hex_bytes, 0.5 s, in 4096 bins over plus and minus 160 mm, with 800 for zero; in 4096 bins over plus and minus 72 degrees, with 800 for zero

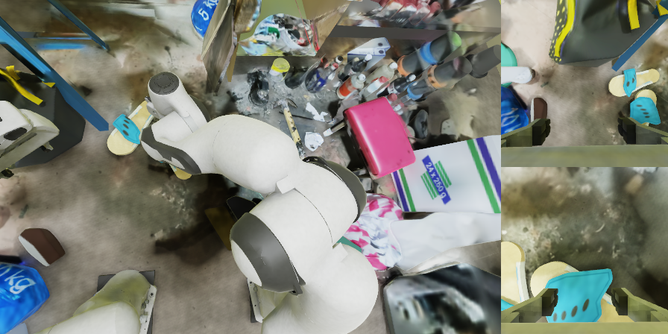R -106 755 308, 1 100 1, 87 0 -49, 61. L -408 569 126, 0 100 -1, 70 1 72, 78. Camera 851, 20 95 23, 98 -21 0

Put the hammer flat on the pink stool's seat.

C5ED627F98008076863A9800800800800800800000
